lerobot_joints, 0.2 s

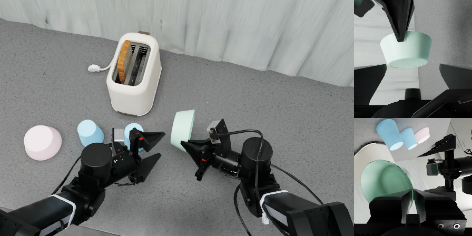R joints 16 101 35 51 -51 15, 345 -16 220, 37 91 -18, -78 41 47, 3. L joints -19 89 25 44 29 -90, 337 49 208, 62 -72 -31, -35 10 -93, 83. Camera 64 -4 991, 41 2 -91, 9 -100 2
{"right_j1.pos": 15.7, "right_j2.pos": 100.8, "right_j3.pos": 35.2, "right_j4.pos": 50.6, "right_j5.pos": -50.6, "right_j6.pos": 14.7, "right_grip.pos": 4, "left_j1.pos": -18.8, "left_j2.pos": 88.6, "left_j3.pos": 25.3, "left_j4.pos": 44.5, "left_j5.pos": 28.6, "left_j6.pos": -90.4, "left_grip.pos": 99}

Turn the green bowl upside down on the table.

{"right_j1.pos": 16.2, "right_j2.pos": 100.8, "right_j3.pos": 35.0, "right_j4.pos": 53.2, "right_j5.pos": -50.9, "right_j6.pos": 16.1, "right_grip.pos": 0, "left_j1.pos": -19.7, "left_j2.pos": 89.6, "left_j3.pos": 25.7, "left_j4.pos": 47.5, "left_j5.pos": 28.0, "left_j6.pos": -93.1, "left_grip.pos": 100}
